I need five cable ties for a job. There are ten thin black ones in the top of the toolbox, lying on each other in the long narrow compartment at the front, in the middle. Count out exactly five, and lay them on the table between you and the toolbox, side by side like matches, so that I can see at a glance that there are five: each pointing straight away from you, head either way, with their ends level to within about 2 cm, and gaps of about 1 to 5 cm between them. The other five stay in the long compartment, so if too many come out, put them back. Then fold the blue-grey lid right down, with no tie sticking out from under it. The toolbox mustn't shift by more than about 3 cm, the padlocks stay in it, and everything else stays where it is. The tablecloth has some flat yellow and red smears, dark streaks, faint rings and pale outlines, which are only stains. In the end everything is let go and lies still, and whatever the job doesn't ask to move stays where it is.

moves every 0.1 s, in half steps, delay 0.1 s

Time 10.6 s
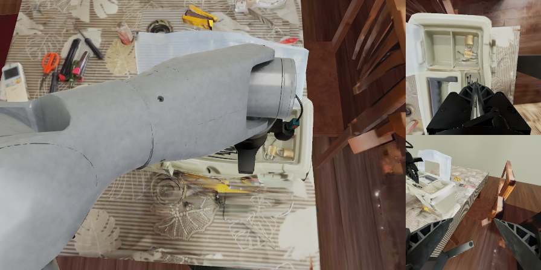C571 R598652272471556577593498537079e589626151 L506668297500600499492499400002e454561259

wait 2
L501500494498504500500e498500502
L507504475496512499500e493502503
L513508450492526499500e486506508
L518508424488540498500e479510513
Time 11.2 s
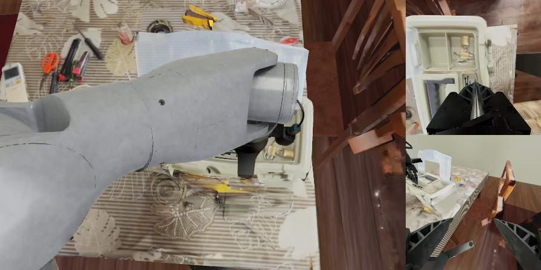C571 R598652272471556577593498537079e589626151 L506668294499600497485497401002e454561260

L518506408487548496500e473514514
L518500400487556496500e469516515
L514494399489562496500e467518516
L511488404493566493500e465520516
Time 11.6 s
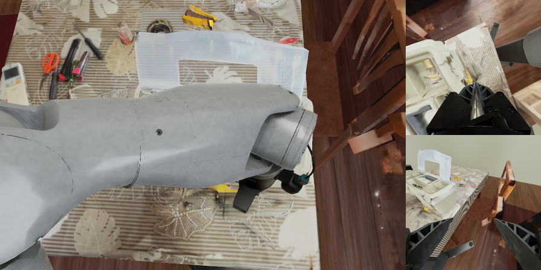C571 R598652272471556577593498537079e589626151 L509669277498599490450490414002e449563262

L503482415497566491500e463520514
L498478429503562492500e463520512
L498478443507558493500e468520510
L498478457509552494500e472518509
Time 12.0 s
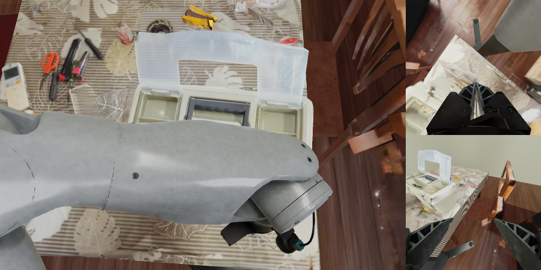C571 R598652272471556577593498537079e589626151 L509666262497600492417493445002e442567265

L497480471509542494500e474516508
L499484482507530493500e479512504
L500490488505518495500e487508504
L501494496502506498500e494504501
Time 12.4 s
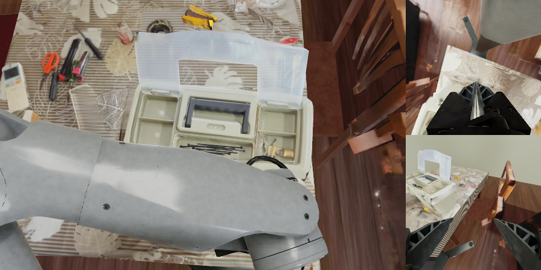C571 R598652272471556577593498537079e589626151 L508662256500600500404500471002e438569266

hold
hold
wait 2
L501512504e503508507
L502546513502504502500e515526521
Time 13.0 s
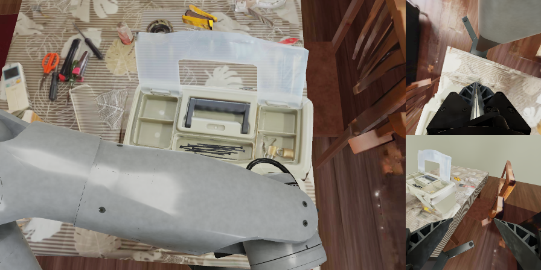C571 R598652272471556577593498537079e589626151 L508662256500600500404500471002e438571267

L499592516501508504500e528552537
L496632509499514506500e540578548
L493656495497518506500e546596551
L491666472495524503500e549608545
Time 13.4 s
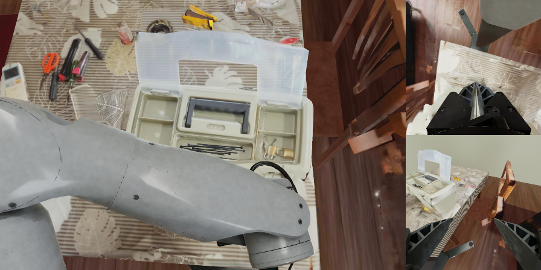C571 R598652272471556577593498537079e589626151 L509682260499600503402500479002e443582273

L491660450493528503500e549612533
L491638435494528501500e547604523
L495606438494524499500e536584513
L494566454494516499500e522552504
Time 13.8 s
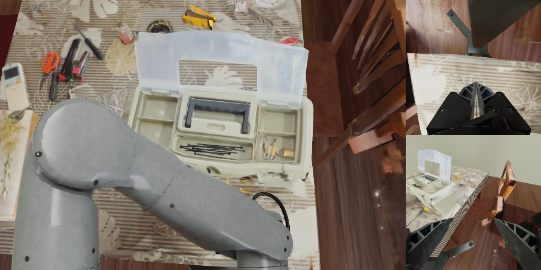C571 R598652272471556577593498537079e589626151 L509711253500600502400500498002e452601280

L496528479496506499500e510522502
L499506494
hold
hold
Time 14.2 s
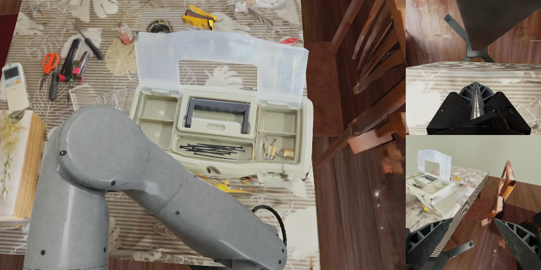C571 R598652272471556577593498537079e589626151 L508716248500600500400500502002e454606280

hold
L500498500500500500540
L500498500500500500540
L500486500500500500528
L500474500500500500508
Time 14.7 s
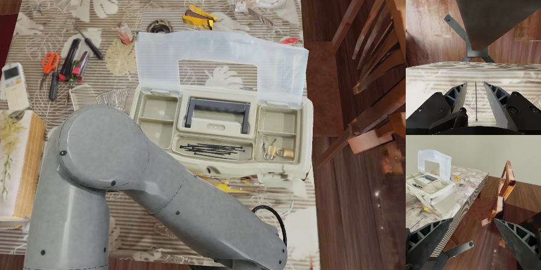C571 R598652272471556577593498537079e589626151 L508716248500600500400500502037e454606280

L496444509502484500500
L491422517500466500500
L487418530500460498500
L480422541502460498500
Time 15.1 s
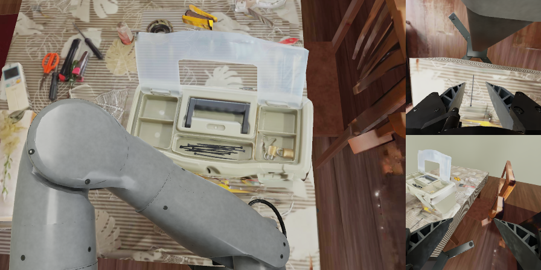C571 R598652272471556577593498537079e589626151 L507704250499600499401499487041e448600280

L475426548502460498500
L474430552502460498500
L470434556502458498500
L469436558502458498500
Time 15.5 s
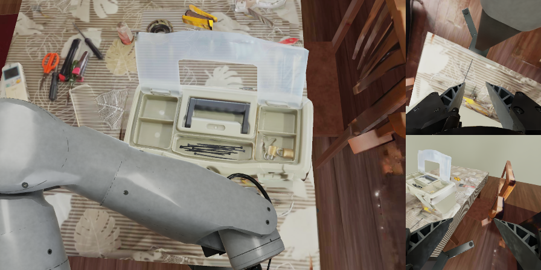C571 R598652272471556577593498537079e589626151 L501690259499600499409499459041e434594277

L467438561500458498500
L466440563502458498500
L464442567502458498500
L464444565502460498500
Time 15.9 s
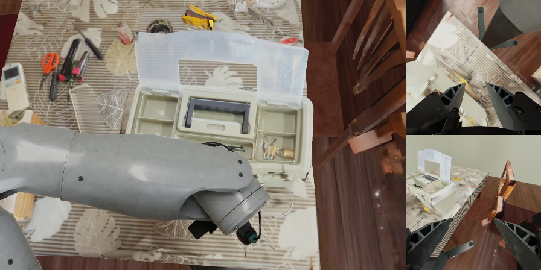C571 R598652272471556577593498537079e589626151 L494678270500600499425499434041e422589271

L464446567502458500500
L462446564502458500500
L478466543502474498500e483476479
L493488517500492498500e496482489
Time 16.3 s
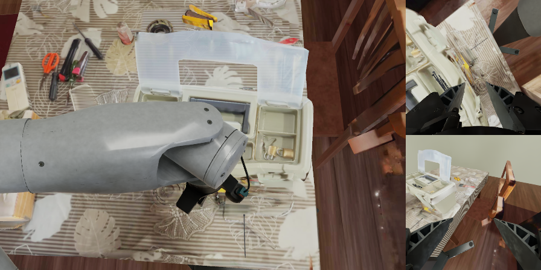C571 R598652272471556577593498537079e589626151 L487668281500600500445500416041e415585266

L495500503
hold
hold
hold
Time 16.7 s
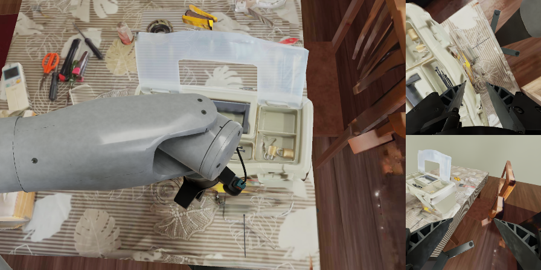C571 R598652272471556577593498537079e589626151 L487668282500600500446500416041e415583265

L501500504500498500500e504496501
L506504511498490500500e516486503
L510506524496480501500e530476505
L509506540495470503500e542468505
L509504554498464502500e548462503
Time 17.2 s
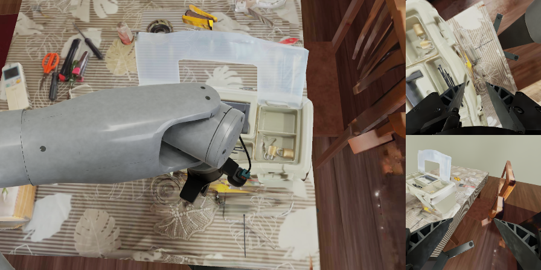C571 R598652272471556577593498537079e589626151 L489669285501600497456497410041e419580265

L505502566504462503500e549460499
L500498569508464503500e547464498
L497494560508470503500e539472497
L495494542506482503500e525482496
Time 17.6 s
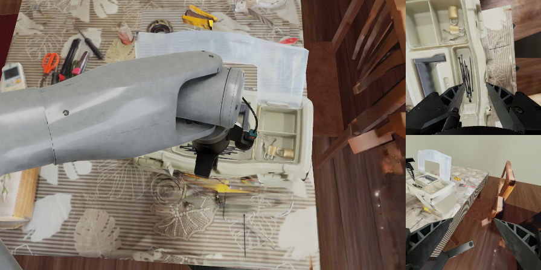C571 R598652272471556577593498537079e589626151 L490669297501600498480498402041e427573265

L496496520502494502500e513492498
L499500504
hold
hold
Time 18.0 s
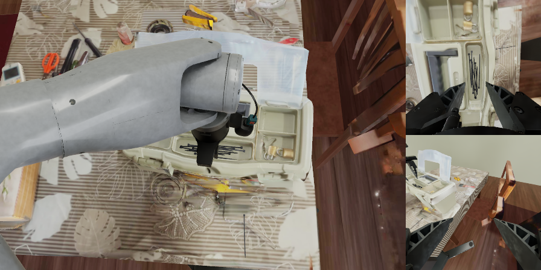C571 R598652272471556577593498537079e589626151 L490668301500600500485500401041e430571265

hold
L503508496498500500467
L505516493496500501467
L508518491494502501480
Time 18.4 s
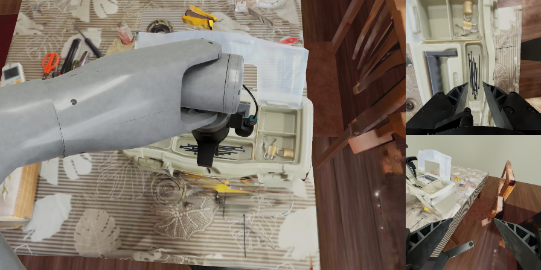C571 R598652272471556577593498537079e589626151 L490669301500600499485499401020e430572265

L505516493494502501500e526494503
L505514495494500501500e526490501
L502512498495500503500
L503510496
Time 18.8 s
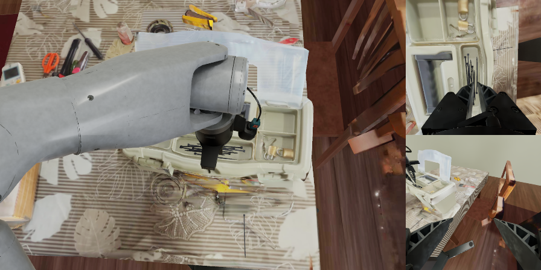C571 R598652272471556577593498537079e589626151 L491672299499600495484495401007e434571267

L503512494496502501500
L503510494
L503510494496502499500e518494499
L503508496e518492499
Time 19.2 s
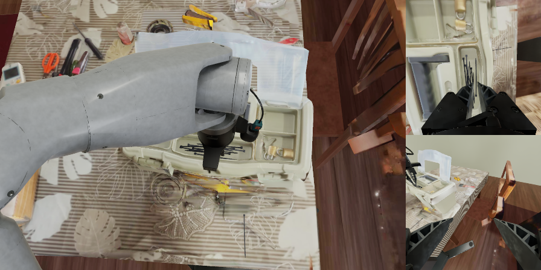C571 R598652272471556577593498537079e589626151 L492674298499600492483492402007e436572267

L500506500498500502500
L502504498
L503506496
L503508496498500502500
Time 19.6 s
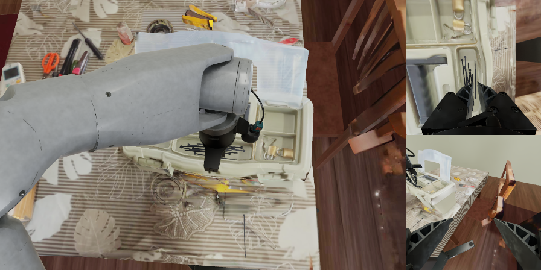C571 R598652272471556577593498537079e589626151 L492675298499600491483490402007e438571267

L503508496
L503506496496500501500
L500506498
L500508500
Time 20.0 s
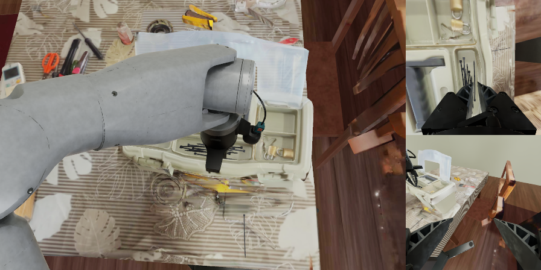C571 R598652272471556577593498537079e589626151 L493676297498599489483488402007e440572268

L500508500e509496497
L500508500e509494497
L498504502
hold
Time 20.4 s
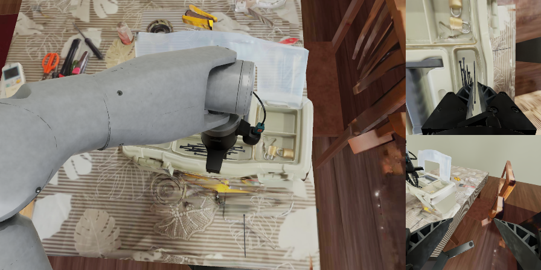C571 R598652272471556577593498537079e589626151 L493678297498599488483488402007e441572268

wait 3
L500502500
L500506500
L500508498
L498508498
L498508498
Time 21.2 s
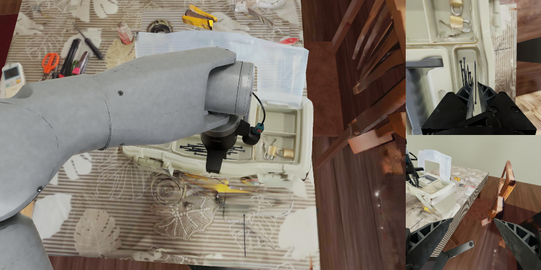C571 R598652272471556577593498537079e589626151 L493679298498599489483488402007e441572269

L500510498
L500508498
L500508498
L498508498
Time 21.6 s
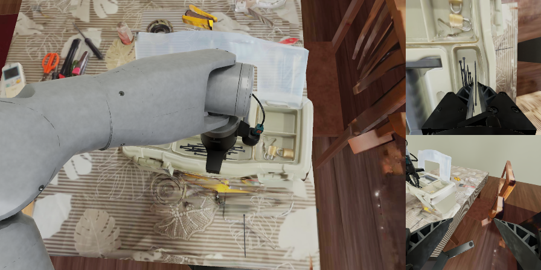C571 R598652272471556577593498537079e589626151 L493680298498599489483488402007e441573269

L498508498
L498506498
L498506498
L498506498
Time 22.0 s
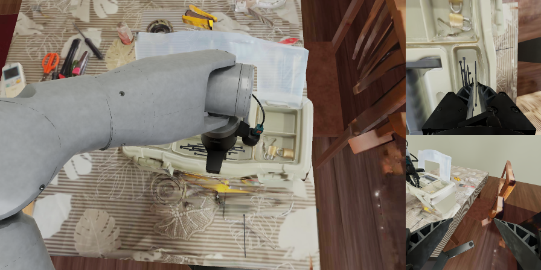C571 R598652272471556577593498537079e589626151 L493680298498599489483488402007e441573269

L498506498
L498504498
L498504498
L498504498
L498504498500500500495
L498504498500500500495
L499504494
L499504494
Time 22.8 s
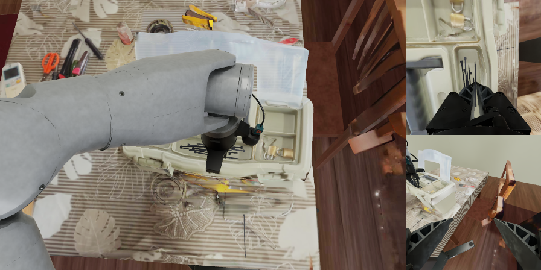C571 R598652272471556577593498537079e589626151 L493680298498599489483489402002e441573269

L499504494
L499498494498500500507
L499492494
L499482496
L500476500
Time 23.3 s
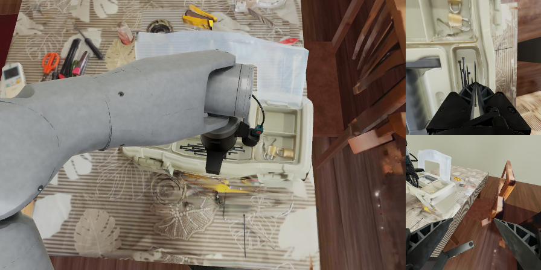C571 R598652272471556577593498537079e589626151 L493679297498599488483488402002e441572269

L500468500
L500462500
L502454502508500499500
L502450502517500497500
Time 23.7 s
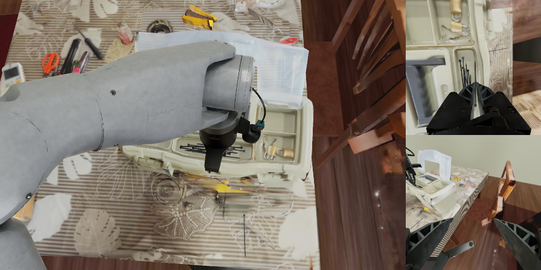C571 R598652272471556577593498537079e589626151 L492673297498599489483489402002e440569266

L500466500513500498500
L500486498
L500500500
hold
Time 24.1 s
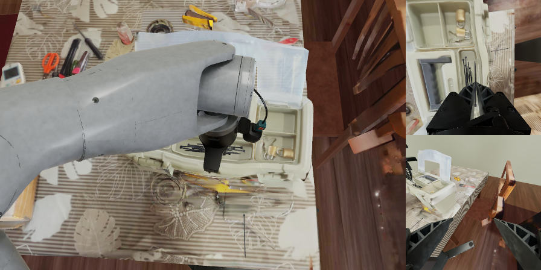C571 R598652272471556577593498537079e589626151 L493668297499600496483496402002e438565263

hold
L504502491498508498500e496502501
L517506464496526497500e491506505
L528508432495550495500e486512508
L537508405493570493500e484518509
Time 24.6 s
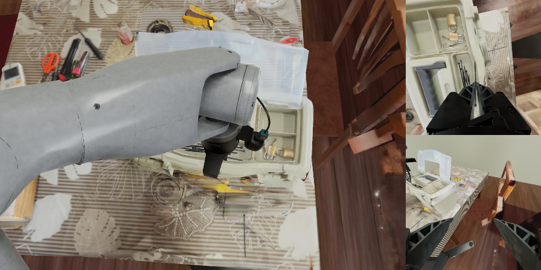C571 R598652272471556577593498537079e589626151 L494668293499600495470495405002e437566263

L535504395495582493500e482522511
L529498393499588494500e479524513
L519492406503586494500e480524511
L511488425507578497500e482520509
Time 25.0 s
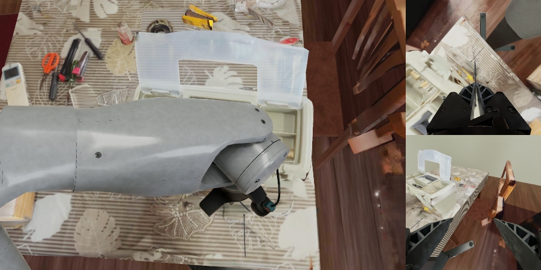C571 R598652272471556577593498537079e589626151 L500669274499600495421496438002e433570265

L506488446509560497500e484518507
L504492468505536497500e489512504
L500496486500514498500e494506501
hold
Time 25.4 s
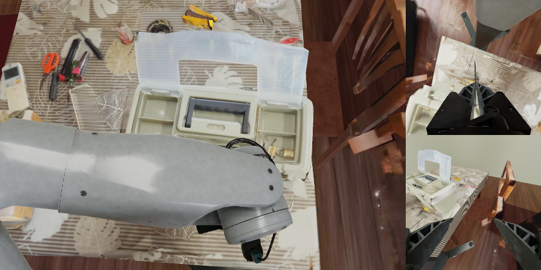C571 R598652272471556577593498537079e589626151 L502667265500600500404500470002e431573266

hold
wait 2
L501514504e505508507
L502552513502506502500e517526521
L500600514501512504500e532550538
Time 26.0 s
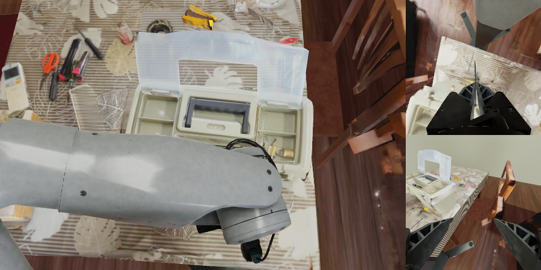C571 R598652272471556577593498537079e589626151 L502669266500600501404500472002e431575268

L497638504499518504500e542574548
L494660487497524504500e546590549
L492664466495528503500e549598543
L493650450493530503500e547596533
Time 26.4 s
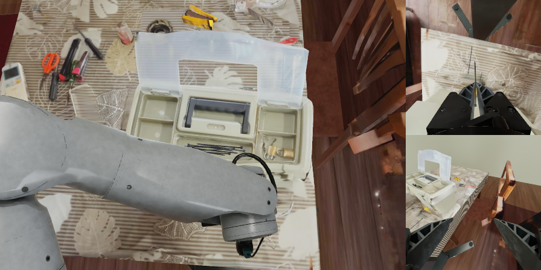C571 R598652272471556577593498537079e589626151 L502696268500600503401500486002e439588276

L493620446494526501500e539580521
L495574459494516499500e525550510
L496532479496506501500e509522504
L499508496
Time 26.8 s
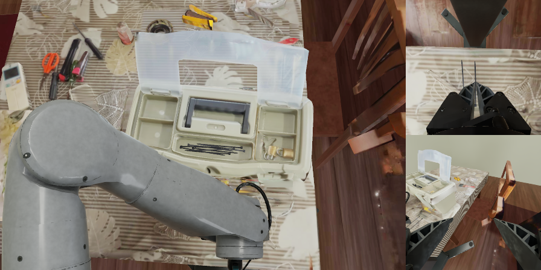C571 R598652272471556577593498537079e589626151 L501716259500600500400500502002e445602280

hold
hold
hold
L500498500500500500540
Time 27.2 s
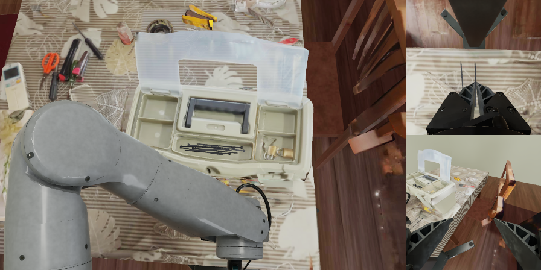C571 R598652272471556577593498537079e589626151 L501716259500600500400500502002e445603280

L500496500500500500540
L500484500500500500528
L500474500500500500508
L499444506502484498500
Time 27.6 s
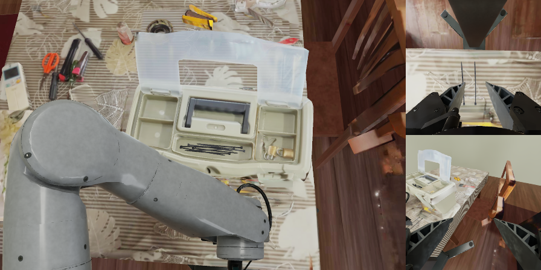C571 R598652272471556577593498537078e589626151 L501715259500600499400500502041e444601280

L494420509502466498500
L492410521502460498500
L489412527500460498500
L485414536500460498500
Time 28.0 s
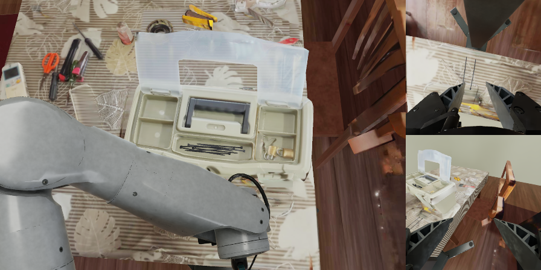C571 R598652272471556577593498537078e589626151 L500700260499600499402499479041e437594277

L480416541502460498500
L477422549502458498500
L475426550502458498500
L471430558502458498500
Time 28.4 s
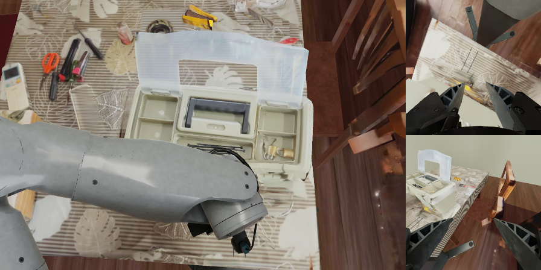C571 R598652272471556577593498537078e589626151 L495684268499600499412499452041e426588272

L469430559502460498500
L466434563502458498500
L464438565502458498500
L478464541502474500500
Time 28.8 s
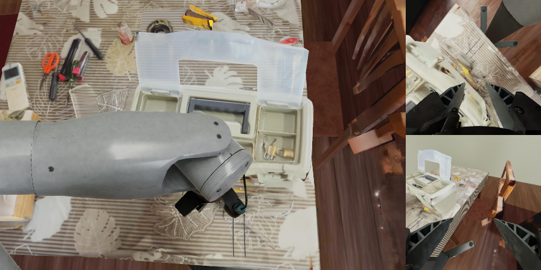C571 R598652272471556577593498537078e589626151 L489671279500600499429499429041e418583267

L493486515502492500500
hold
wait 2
L502500502498496500500e502498500
L508504510496484499500e512490502
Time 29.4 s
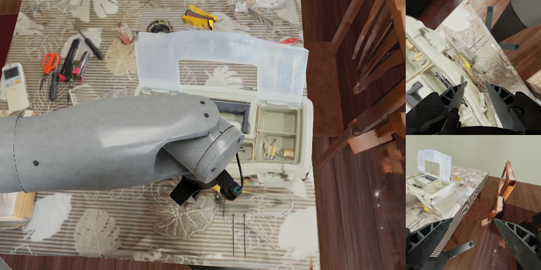C571 R598652272471556577593498537078e589626151 L487668283500600500435500424041e416582265

L514506525496470499500e526478503
L513506541496458499500e538470503
L508504558500452502500e544464502
L502502569503450505500e547464500
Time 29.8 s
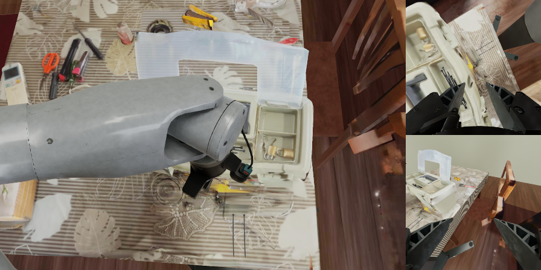C571 R598652272471556577593498537078e589626151 L490669287502600496454497411041e421578265

L498498571505452505500e545468498
L493496564507460505500e535474496
L492496543508476503500e523482496
L495498519504490503500e509492497
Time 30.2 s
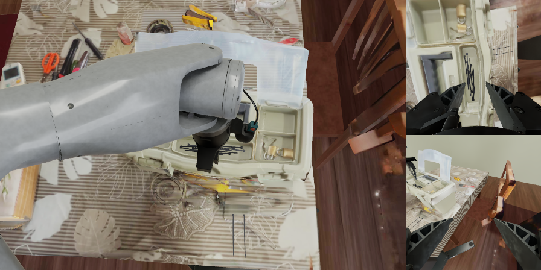C571 R598652272471556577593498537078e589626151 L490668299501600499483499401041e429572265

L495498505
hold
hold
hold
